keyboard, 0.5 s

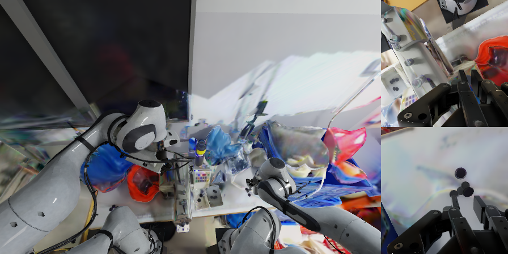R 441 993 347, -1 100 0, -99 -1 13, 27. L -114 647 289, 0 97 -22, -93 9 37, 14. Camera 1065, 3 76 65, 100 -3 0

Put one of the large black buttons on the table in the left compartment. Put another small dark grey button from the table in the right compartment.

R> a1 L> d138 r6 w3 i2 x14
